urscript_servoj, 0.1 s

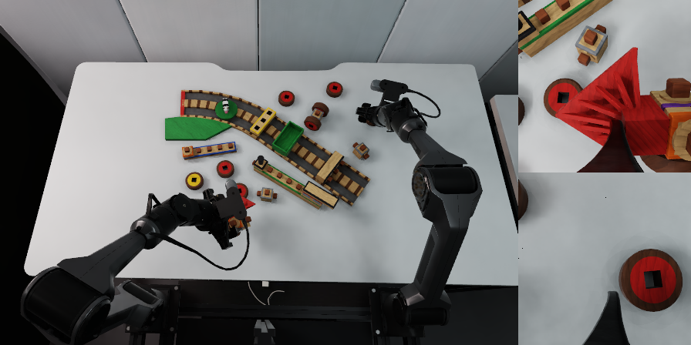R joints 3 131 -91 -21 29 31, 540 -304 51, 48 -12 -87, -24 -97 0, 68. L joints -29 80 -31 -56 26 90, 204 109 114, 22 -44 -87, -93 -37 -4, 58. Camera -5 37 954, 37 1 -93, 2 -100 0
servoj([0.0582, 2.2833, -1.5959, -0.3659, 0.5079, 0.5481]) # right
rq_move(82) # right
servoj([-0.5031, 1.4036, -0.5393, -0.9747, 0.4523, 1.5657]) # left
rq_move(107) # left

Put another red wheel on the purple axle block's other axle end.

servoj([0.0539, 2.3095, -1.6254, -0.3457, 0.5045, 0.5233]) # right
rq_move(85) # right
servoj([-0.5031, 1.4036, -0.5393, -0.9763, 0.4523, 1.5657]) # left
rq_move(148) # left
